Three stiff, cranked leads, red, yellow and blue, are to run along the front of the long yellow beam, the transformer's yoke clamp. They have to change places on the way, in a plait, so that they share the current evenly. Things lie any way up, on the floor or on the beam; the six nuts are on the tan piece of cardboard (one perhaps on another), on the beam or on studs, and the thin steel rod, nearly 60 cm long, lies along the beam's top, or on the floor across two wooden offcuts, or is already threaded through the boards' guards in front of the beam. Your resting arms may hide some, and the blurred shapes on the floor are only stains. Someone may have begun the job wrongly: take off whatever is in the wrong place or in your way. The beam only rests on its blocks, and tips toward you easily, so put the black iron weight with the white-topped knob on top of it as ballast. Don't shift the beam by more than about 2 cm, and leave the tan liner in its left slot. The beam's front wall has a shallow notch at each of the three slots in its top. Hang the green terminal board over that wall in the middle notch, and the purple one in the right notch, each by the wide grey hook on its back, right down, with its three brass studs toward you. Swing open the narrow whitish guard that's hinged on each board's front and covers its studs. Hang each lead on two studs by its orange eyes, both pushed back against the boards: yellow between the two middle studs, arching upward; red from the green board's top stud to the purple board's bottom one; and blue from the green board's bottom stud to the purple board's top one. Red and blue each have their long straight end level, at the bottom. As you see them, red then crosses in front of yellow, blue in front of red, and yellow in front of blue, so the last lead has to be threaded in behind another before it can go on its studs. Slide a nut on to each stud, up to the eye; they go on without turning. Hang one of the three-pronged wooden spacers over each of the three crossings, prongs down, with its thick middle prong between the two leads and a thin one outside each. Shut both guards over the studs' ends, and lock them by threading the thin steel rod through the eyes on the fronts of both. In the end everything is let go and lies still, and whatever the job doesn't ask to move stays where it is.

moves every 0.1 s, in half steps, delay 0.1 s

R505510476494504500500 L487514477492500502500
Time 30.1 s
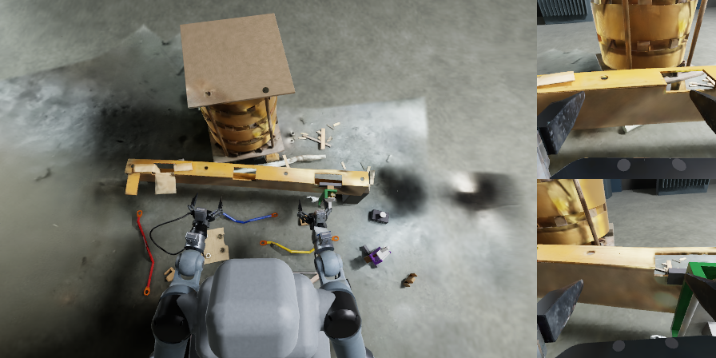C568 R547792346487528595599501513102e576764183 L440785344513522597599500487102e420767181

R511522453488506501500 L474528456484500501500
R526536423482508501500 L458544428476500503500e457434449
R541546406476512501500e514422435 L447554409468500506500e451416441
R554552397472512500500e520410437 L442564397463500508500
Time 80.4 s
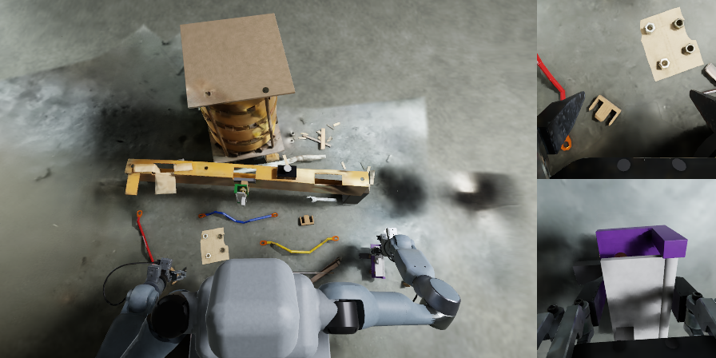C568 R642877293501600498600499496054e631730238 L399829273506590543599499488102e391712165

R502460502
R502460502
R500476500e507468510
R500492500e503484510
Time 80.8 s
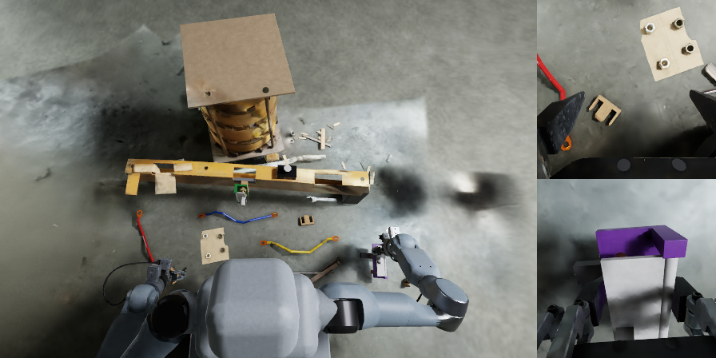C568 R642871293501600499600499495054e632724237 L399829273506590543599499488102e391712165

hold
R502496504
R502496504
R502496504
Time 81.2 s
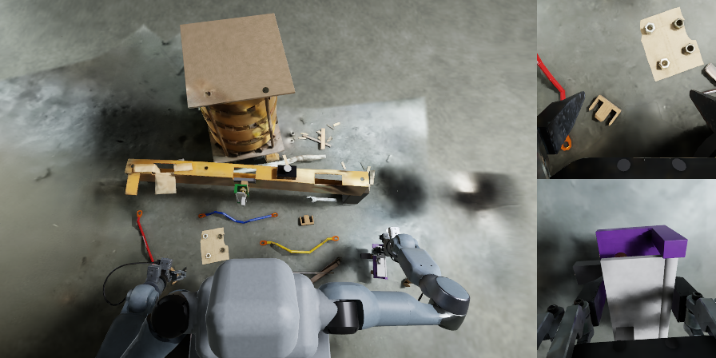C568 R642871292501600498600499496054e633722239 L399829273506590543599499488102e391712165

R502496502
hold
hold
hold
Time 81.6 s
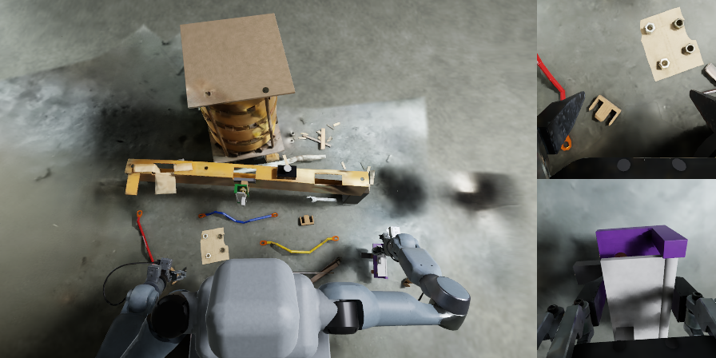C568 R643870293501600498600499496054e633721239 L399829273506590543599499488102e391712165

hold
R483486515508500500490
R468470528518500501490
R443450543530498500490
R429440548536498498490
R411432553540496500490
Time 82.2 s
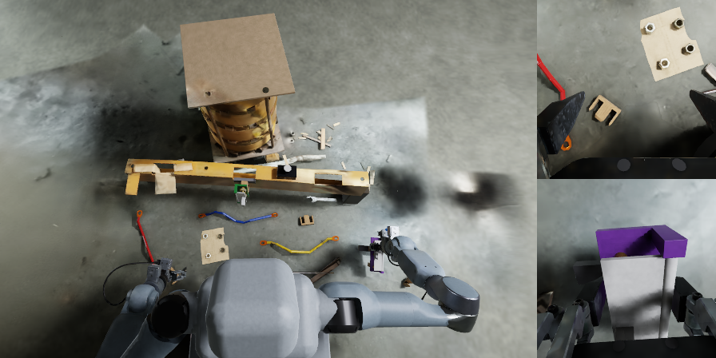C568 R636862302502599517600498494054e635711239 L399829273506590543599499488102e391712165

R407432553542496500490
R407430551542498500490
R405430551542498500490
R407430555544498501490
